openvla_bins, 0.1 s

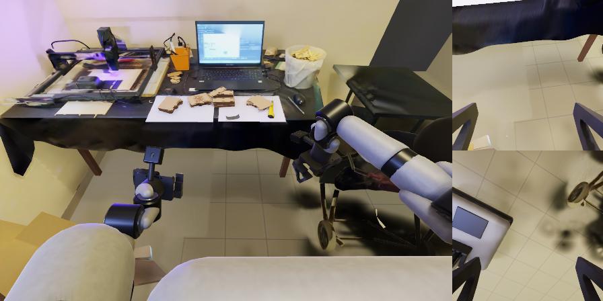R 270 75 713, -2 66 75, 87 -35 34, 89. L -178 74 670, 12 -25 96, 99 12 -9, 89. Base. Camera 624, 0 -70 -72

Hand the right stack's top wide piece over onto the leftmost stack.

129 126 128 128 128 127 253 129 130 127 128 128 128 252 128 128 128
